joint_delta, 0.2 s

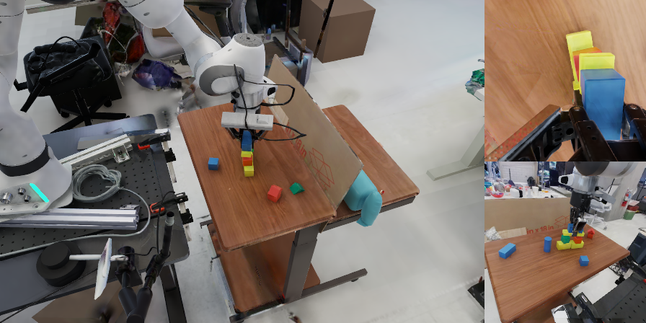R joints -6 31 6 -119 -5 150 -64, 582 -3 84, 0 -1 -100, -92 39 0, 30. Camera 346 -739 837, 19 65 -73, 96 -29 -1

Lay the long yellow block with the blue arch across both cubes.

R491512507511502498480470
